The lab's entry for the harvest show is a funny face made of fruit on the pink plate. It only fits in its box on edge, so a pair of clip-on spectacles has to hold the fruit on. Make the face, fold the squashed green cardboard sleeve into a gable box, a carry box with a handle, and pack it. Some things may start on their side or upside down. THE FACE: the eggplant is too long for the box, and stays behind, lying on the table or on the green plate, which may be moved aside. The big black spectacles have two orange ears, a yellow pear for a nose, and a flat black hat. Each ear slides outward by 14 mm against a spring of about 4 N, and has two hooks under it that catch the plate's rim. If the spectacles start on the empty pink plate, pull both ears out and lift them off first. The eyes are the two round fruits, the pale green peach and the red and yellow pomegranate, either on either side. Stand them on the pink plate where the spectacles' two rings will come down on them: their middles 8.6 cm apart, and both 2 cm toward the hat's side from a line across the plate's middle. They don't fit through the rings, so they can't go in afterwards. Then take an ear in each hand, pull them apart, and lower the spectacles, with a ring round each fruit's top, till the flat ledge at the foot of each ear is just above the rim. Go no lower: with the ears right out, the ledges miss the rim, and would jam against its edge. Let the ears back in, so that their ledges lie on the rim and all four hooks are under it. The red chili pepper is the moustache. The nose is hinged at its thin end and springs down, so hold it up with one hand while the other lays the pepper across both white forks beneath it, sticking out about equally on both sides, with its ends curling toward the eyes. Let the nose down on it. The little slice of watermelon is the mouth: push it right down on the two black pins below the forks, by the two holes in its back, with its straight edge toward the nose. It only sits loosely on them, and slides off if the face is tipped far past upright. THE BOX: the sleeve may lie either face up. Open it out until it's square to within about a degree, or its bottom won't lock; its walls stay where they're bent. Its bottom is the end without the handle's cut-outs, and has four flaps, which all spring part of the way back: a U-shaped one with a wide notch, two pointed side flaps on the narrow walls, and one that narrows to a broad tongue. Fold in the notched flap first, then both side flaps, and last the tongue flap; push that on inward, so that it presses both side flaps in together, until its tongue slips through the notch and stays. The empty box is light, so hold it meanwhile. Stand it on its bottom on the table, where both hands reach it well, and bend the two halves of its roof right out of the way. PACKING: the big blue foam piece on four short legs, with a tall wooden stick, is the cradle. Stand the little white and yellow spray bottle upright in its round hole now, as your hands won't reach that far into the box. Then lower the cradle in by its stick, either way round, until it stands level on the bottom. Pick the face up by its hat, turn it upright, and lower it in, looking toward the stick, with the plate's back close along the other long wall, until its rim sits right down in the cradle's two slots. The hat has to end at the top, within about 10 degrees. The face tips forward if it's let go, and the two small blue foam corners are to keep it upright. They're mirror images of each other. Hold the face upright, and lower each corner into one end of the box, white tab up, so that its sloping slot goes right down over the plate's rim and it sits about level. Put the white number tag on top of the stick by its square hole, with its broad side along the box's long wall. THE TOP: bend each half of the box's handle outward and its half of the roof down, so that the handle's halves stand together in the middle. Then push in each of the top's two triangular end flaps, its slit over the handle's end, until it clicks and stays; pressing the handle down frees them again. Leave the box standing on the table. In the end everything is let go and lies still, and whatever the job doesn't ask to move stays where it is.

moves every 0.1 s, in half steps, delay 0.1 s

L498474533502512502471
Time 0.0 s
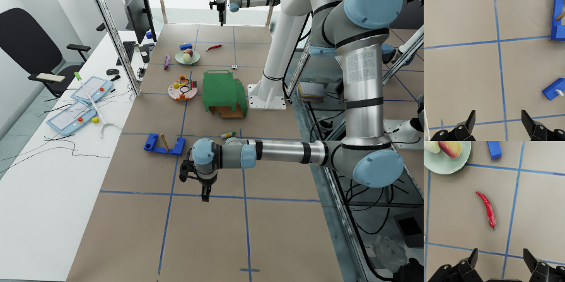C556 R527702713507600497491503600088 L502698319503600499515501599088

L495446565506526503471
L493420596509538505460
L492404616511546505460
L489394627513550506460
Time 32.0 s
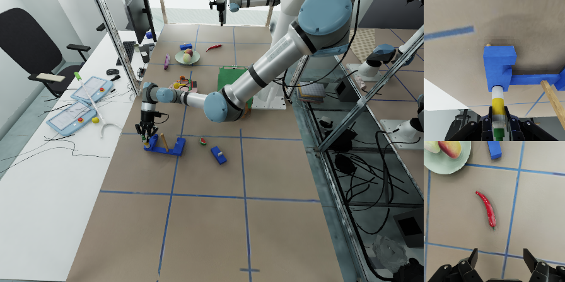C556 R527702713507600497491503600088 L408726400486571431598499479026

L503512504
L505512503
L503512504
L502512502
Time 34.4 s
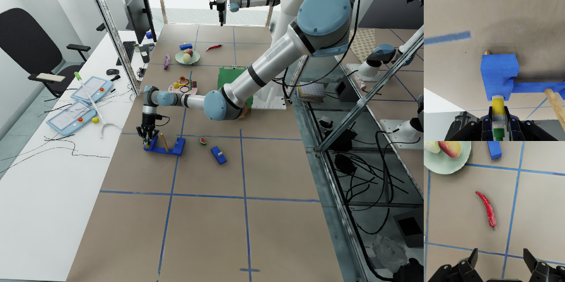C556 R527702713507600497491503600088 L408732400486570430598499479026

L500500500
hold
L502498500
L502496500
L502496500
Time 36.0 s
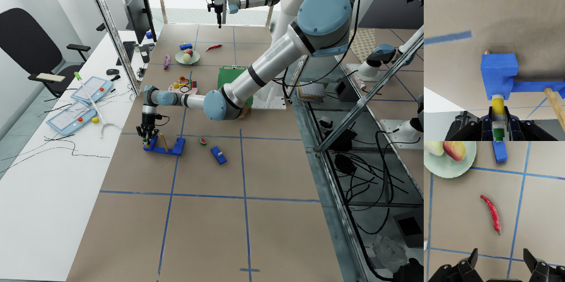C556 R522703703507600501491500600088 L408732400486570430598499479026

R433532233511500507500
R454526280507500507500
R470528254503502508500
R493528226497504510500
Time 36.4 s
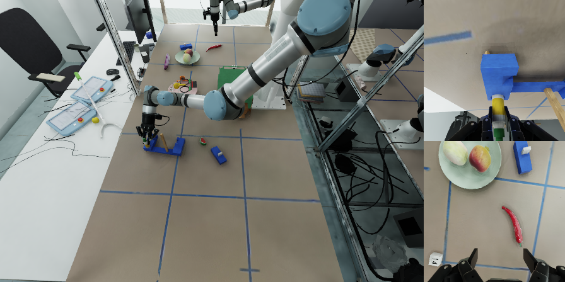C556 R513707676505600506491495599088 L408732400486570430598499479026

R500522278497502508500
R519520243491504509500
R542516220487506508500
R539512273489506508500
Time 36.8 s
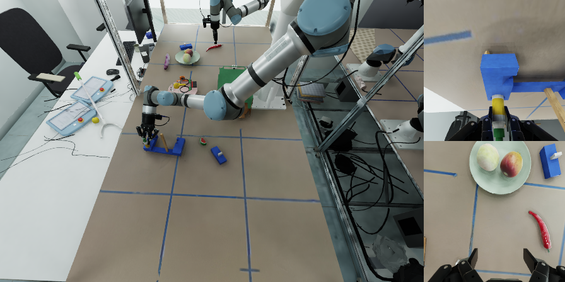C556 R513710646502600505493495600088 L408732400486570430598499479026

R563506251485508506500
R582500242480510505500
R571498296482510502500
R586492288480512501500
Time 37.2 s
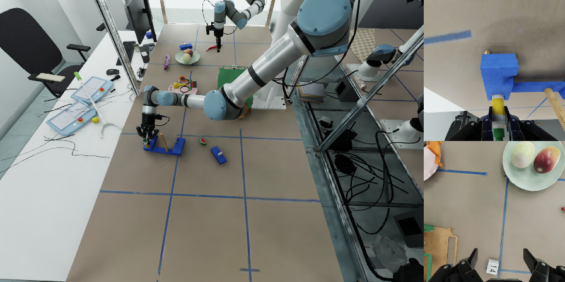C556 R519711616499600499496501600088 L408732400486570430598499479026

R595484295478512499500
R600480303478512499500
R597478325479512497500
R579480366484510498500
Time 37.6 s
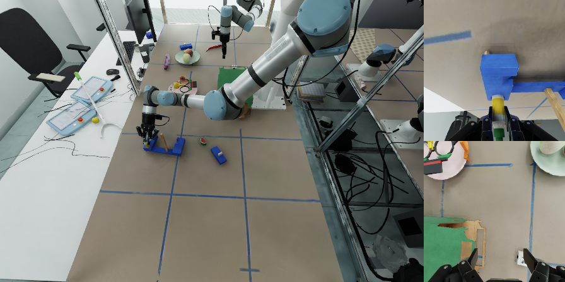C556 R531710589499599489501511599088 L408732400486570430598499479026

R555486412490506497500
R531490449494504499500
R517494474
R508496487
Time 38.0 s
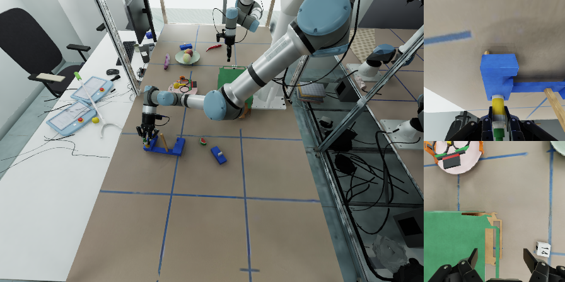C556 R537708579499599485504515599088 L408732400486570430598499479026

R503498494
R501498496
R502500498
hold
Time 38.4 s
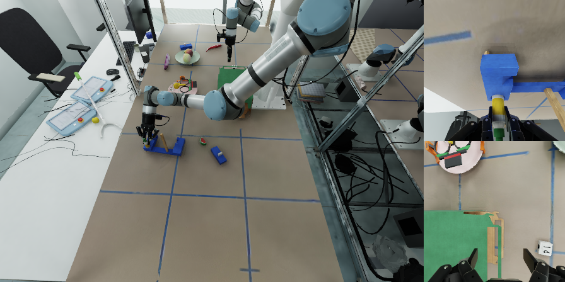C556 R538708578499599485504515599088 L408732400486570430598499479026

hold
R500504498500500500460
R497508494500500500460
R493518491502502500460
R488528487
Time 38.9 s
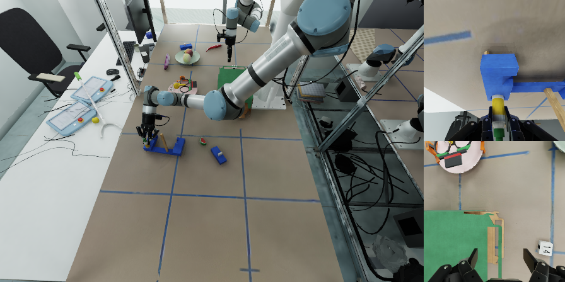C556 R538708578499599485504515599084 L408732400486570430598499479026

R490536489502504500460
R493542493502502500463
R495546495500502500477
R498548498500500500479
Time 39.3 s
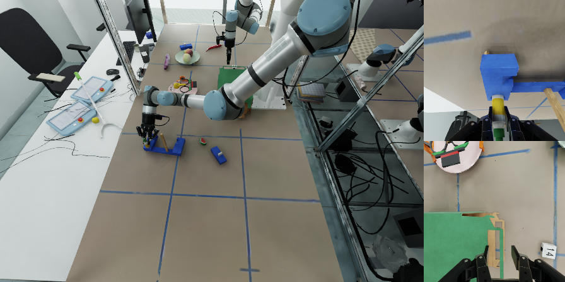C556 R537712577499599486505514599046 L408732400486570430598499479026

R498550498500500500484
R500548500500500500494
R500548500
R500536502
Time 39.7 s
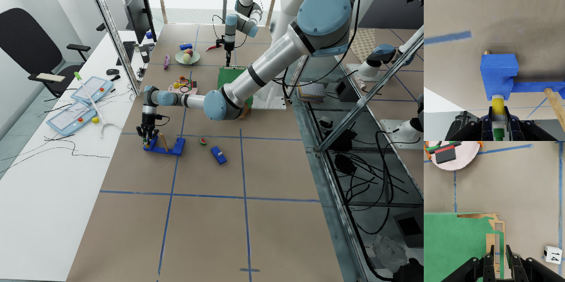C556 R537718576499599485505515599027 L408732400486570430598499479026

R500524502
R500514502500500500474
R500508502500500500474
R500504500500500500474
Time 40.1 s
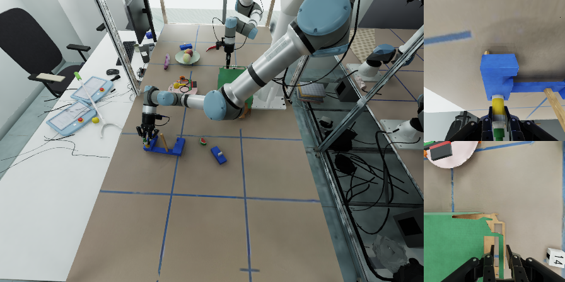C556 R537721576499599485505515599027 L408732400486570430598499479026

hold
R500502500502500500483
R500502500502500500491
R500502500502500500491
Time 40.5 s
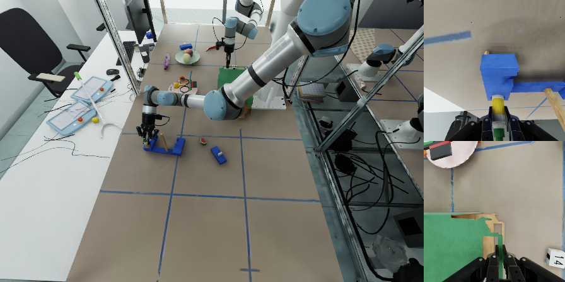C556 R537721576499599485505515599010 L408732400486570430598499479026

R500502500500500500491
hold
hold
hold
hold
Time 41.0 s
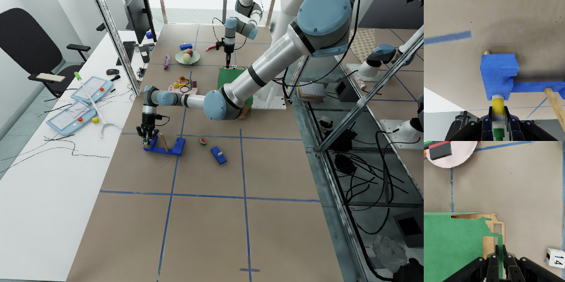C556 R537721576499599486506514599010 L408732400486570430598499479026

R500486502516500498491
R500472502532500498491
R500458500546500498491
R500446498556500496491
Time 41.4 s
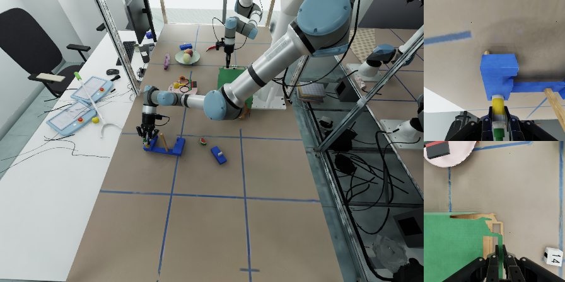C556 R537720576500600491506509599010 L408732400486570430598499479026

R501440494560500496491
R501438492562500496491
R502438488564500497491
R502438486566500497491
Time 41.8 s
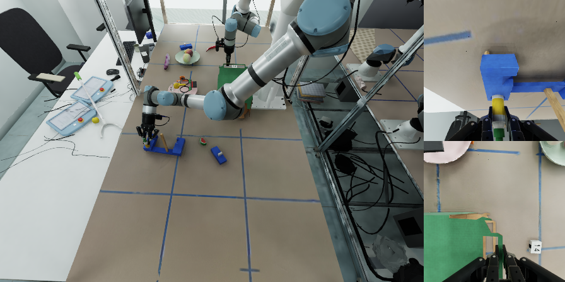C556 R536714576501599515506485599010 L408732400486570430598499479026

R502440482566500497491
R501440478566500495491
R500442472566498495491
R500442470564498495491
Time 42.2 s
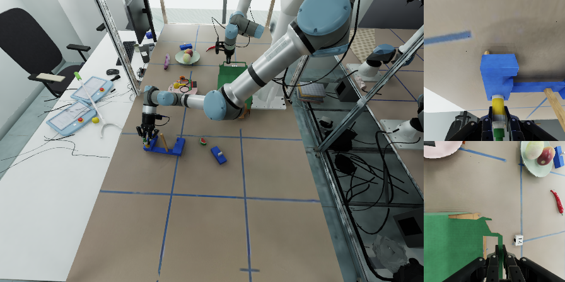C556 R536708574503591541506459591010 L408732400486570430598499479026

R499444464564498495491
R499446462564500495491
R498450458564500497491
R498454456566500497491
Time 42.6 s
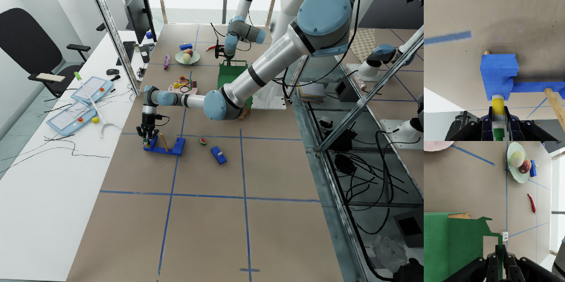C556 R536702569504574567504433574010 L408732400486570430598499479026

R499462460556500496491
R499468466546500498491
R500474472536500497491
R499480478528500498491
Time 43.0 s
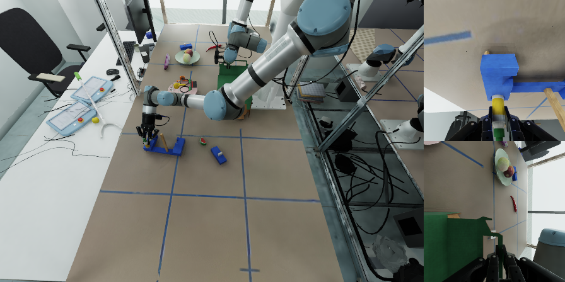C556 R536698565505559581503419559010 L408732400486570430598499479026

R500484482524500499491
R500486484520500499491
R500488486516500500491
R500490488514500500491
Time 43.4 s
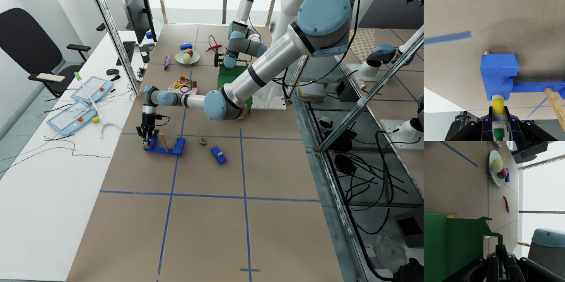C556 R536696563505550586503413550010 L408732400486570430598499479026

R498492488514500500491
R498492488512500498491
R499492490512500498491
R499492490510500499491
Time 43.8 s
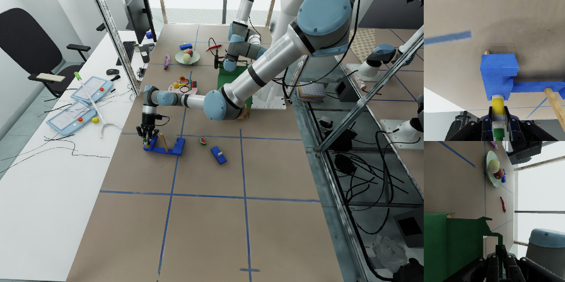C556 R536696562506545589503411545010 L408732400486570430598499479026

R501492490510500499491
R501492490510500499491
R501494490510500501491
R501494492510500501491
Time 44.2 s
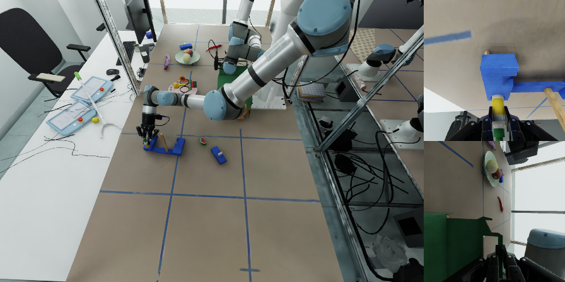C556 R536695560506541591502409541010 L408732400486570430598499479026

R501494492510500501491
R499492492508500499491
R499492492508500499491
R499492490508500499491
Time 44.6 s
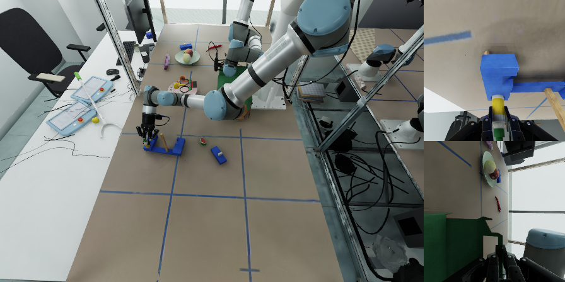C556 R536695560506538592502407538010 L408732400486570430598499479026

R499494492508498499491
R499494494506498499491
R501494496
R501496496
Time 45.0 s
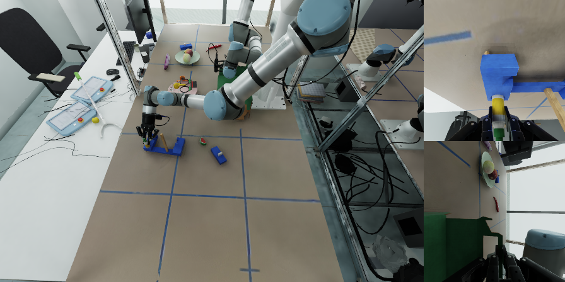C556 R536695559506535594502406535010 L408732400486570430598499479026

R502496498
R500496498
R500496498
R500496498
R500496498
R500496498
R500496498
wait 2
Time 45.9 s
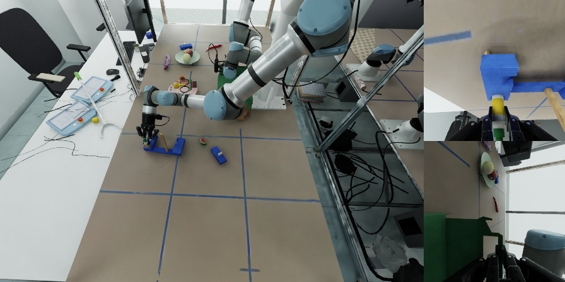C556 R536694558505534594502406534010 L408732400486570430598499479026

hold
hold
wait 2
R500500502500500500515
R500500502500500500515
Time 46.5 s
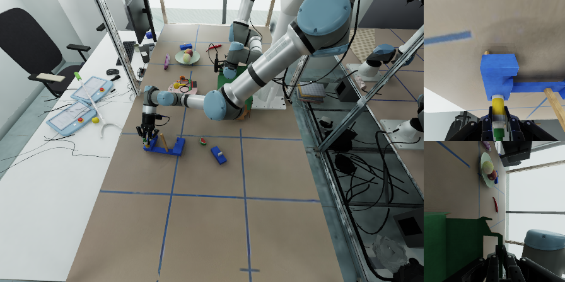C556 R536694558505534594502406534010 L408732400486570430598499479026

R500500502500500500515
R500500502500500500515
R500500502500500500513
hold
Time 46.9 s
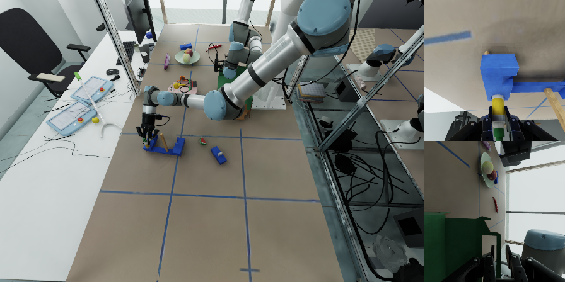C556 R536694558505534594502406534025 L408732400486570430598499479026

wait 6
R498496488
R499492476
R497488466
R498484456
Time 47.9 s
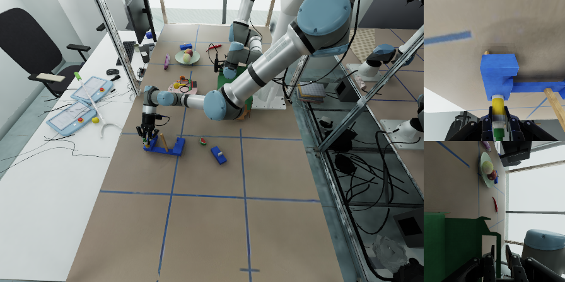C556 R536694558505534594502406534025 L408732400486570430598499479026

R498482454
R499480452498500500500
R499480452
R499482452496500499500
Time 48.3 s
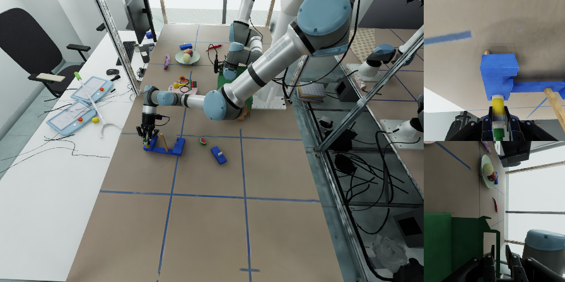C556 R535692553505534594501406534025 L408732400486570430598499479026

R499468460483496492500
R499454466470490484500
R499442476459486477500
R496434486450482475500
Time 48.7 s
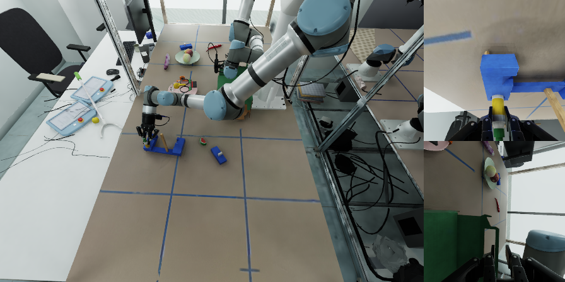C556 R535688548505539592498408539025 L408732400486570430598499479026

R492438499446478473506
R489444510444476473506
R485454520446474475508
R479464525447474479508
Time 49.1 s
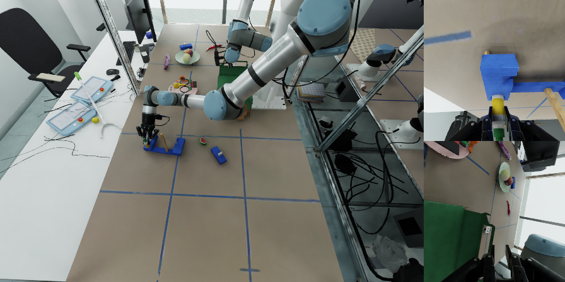C556 R534681547503558582484420557027 L408732400486570430598499479026

R481474525457478484500
R479480527460478485500
R478486529460478487500
R478488529464480489500
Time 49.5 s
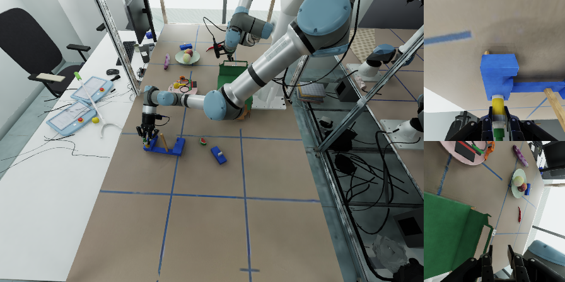C556 R532677551500574568471435571033 L408732400486570430598499479026

R476492532464478489500
R474494534464478489500
R474494534464478489500
R473496536462476489506
